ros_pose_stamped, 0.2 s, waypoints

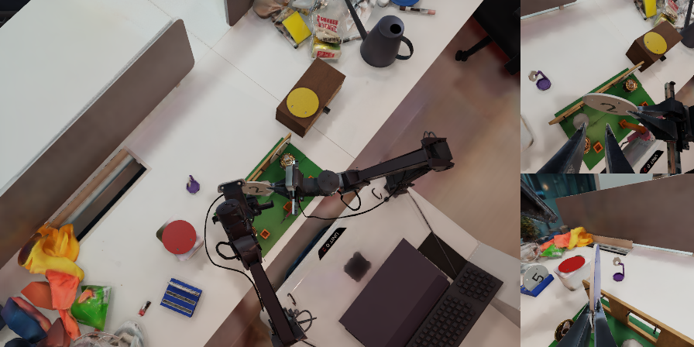R 303 25 228, 76 63 -17, 61 -78 -14, 4. L 332 109 312, 43 -53 -74, -58 -78 22, 19. Camera 152 249 1498, 16 -18 -97, -76 -65 0
right_pose: {position: {x: 0.3033, y: 0.0246, z: 0.2277}, orientation: {x: -0.737, y: -0.208, z: -0.589, w: 0.260}}
right_gripper: {position: 0.0038}
left_pose: {position: {x: 0.3318, y: 0.1091, z: 0.3116}, orientation: {x: 0.895, y: -0.257, z: 0.298, w: 0.209}}
left_gripper: {position: 0.0193}

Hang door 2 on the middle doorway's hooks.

right_pose: {position: {x: 0.3021, y: 0.0139, z: 0.2394}, orientation: {x: -0.694, y: -0.273, z: -0.576, w: 0.336}}
right_gripper: {position: 0.0000}
left_pose: {position: {x: 0.3272, y: 0.0980, z: 0.3184}, orientation: {x: 0.843, y: -0.335, z: 0.317, w: 0.276}}
left_gripper: {position: 0.0240}
